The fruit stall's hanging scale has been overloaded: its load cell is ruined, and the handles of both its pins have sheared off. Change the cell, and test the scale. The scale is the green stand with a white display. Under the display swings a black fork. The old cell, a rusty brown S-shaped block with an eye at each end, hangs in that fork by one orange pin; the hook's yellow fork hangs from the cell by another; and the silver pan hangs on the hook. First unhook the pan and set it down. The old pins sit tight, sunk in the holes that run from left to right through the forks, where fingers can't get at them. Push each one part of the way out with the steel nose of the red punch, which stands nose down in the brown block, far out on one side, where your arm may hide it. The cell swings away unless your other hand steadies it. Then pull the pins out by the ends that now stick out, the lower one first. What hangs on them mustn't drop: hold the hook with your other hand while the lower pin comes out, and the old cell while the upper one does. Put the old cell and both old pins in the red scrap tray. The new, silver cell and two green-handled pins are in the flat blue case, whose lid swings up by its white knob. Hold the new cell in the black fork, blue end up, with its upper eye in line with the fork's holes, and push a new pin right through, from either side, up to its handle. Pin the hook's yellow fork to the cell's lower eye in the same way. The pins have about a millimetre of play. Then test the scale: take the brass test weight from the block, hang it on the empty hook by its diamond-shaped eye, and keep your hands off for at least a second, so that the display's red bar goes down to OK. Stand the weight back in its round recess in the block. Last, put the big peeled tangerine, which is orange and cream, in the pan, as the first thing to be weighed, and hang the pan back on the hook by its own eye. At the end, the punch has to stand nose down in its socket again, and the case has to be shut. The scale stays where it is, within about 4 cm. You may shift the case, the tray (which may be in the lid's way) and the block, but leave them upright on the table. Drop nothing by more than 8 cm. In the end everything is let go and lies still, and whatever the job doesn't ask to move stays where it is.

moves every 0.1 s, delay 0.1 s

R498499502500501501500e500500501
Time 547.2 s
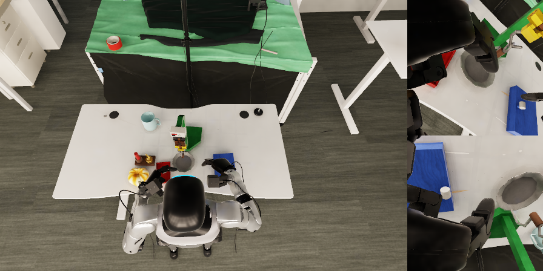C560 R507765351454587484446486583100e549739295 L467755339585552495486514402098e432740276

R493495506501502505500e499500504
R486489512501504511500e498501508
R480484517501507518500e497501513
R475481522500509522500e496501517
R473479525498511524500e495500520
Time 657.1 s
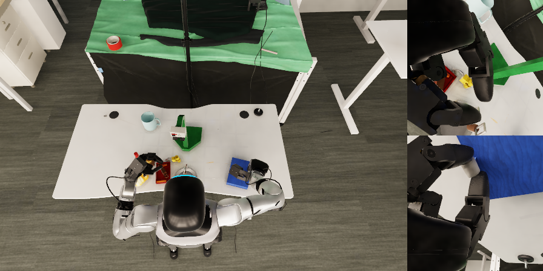C560 R559777359489599501518501598017e565710310 L454739354591542504504500400012e422735288

R505499501
R505499500
R505499500
R504499500
R504499500
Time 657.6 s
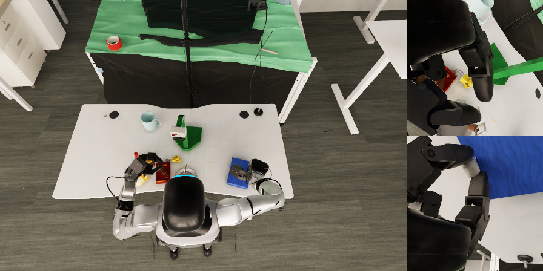C560 R559777359489599501517501598017e565710310 L454739354591542504504500400012e422735288

R503499501
R502499501
R502499501
hold
hold
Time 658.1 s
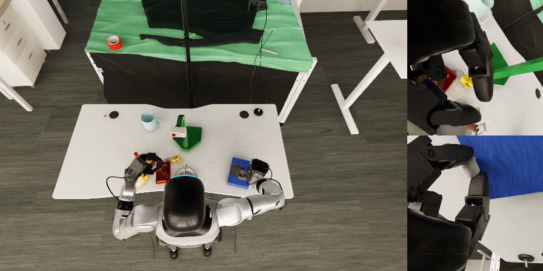C560 R560776359490599501518501598017e565710310 L454739354591542504504500400012e422735288

R494486502500505500490
R488473505500510500490
R478466506500509501490
R471468507500504502490
R466473507
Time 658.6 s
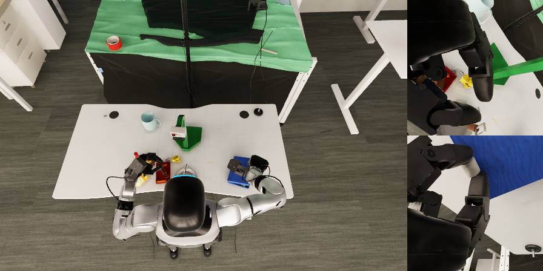C560 R556767361492600503526500596017e565706311 L454739354591542504504500400013e422735288

R463477507
R460483508
R458487509
R460493509
R464497508
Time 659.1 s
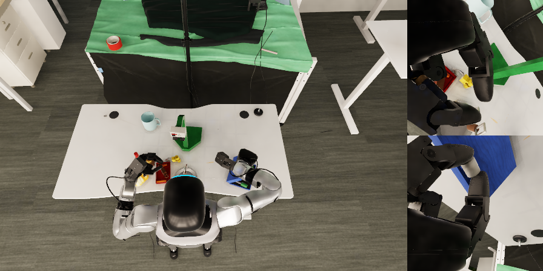C560 R542759364493600502528500596017e562707317 L454739354591542504504500400013e422735288

R469498508
R479498506
R481500505500499503490
R480501506501498503490
R479501506501498503490
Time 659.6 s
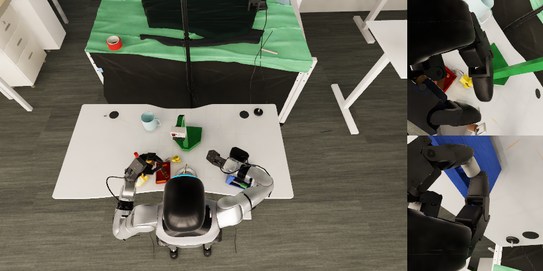C560 R534760366494600501529501596017e557712323 L454739354591542504504500400013e422735288

R481501504501498503490e492500510
R483500504501498503490e493497509
R482501503501498503490
R481502503501497504490
R481502503501497504490
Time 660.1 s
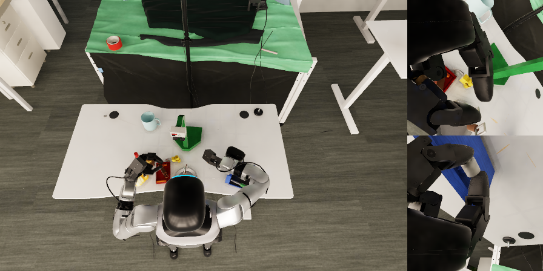C560 R530761368494600501529500596017e554713326 L454739354591542504504500400013e422735288

R484500503500497503490
R486499502500498503490
R488499501500498503490
R488499501501497504490e498496503
R489499501501497504490e499495503
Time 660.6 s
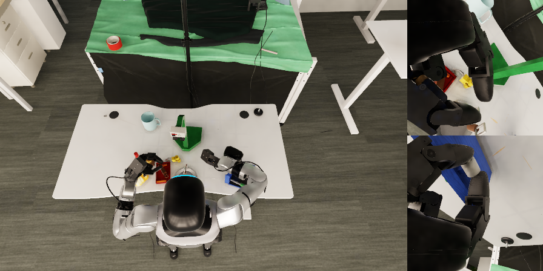C560 R528761368495600501529500596017e552714328 L454739354591542504504500400013e422735288

R488499501501497504490
R490499501501498503490
R494498501
R496498501
R497498501
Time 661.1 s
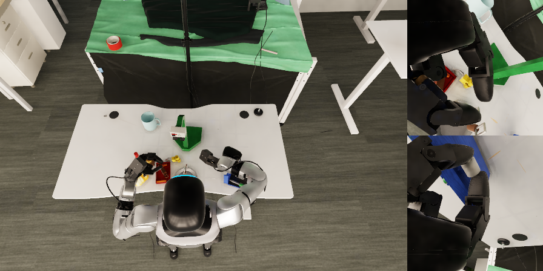C560 R526761368493600501527501596017e552713328 L454739354591542504504500400013e422735288

R498499501
hold
hold
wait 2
R501499500500500500540
R501499500500500500540
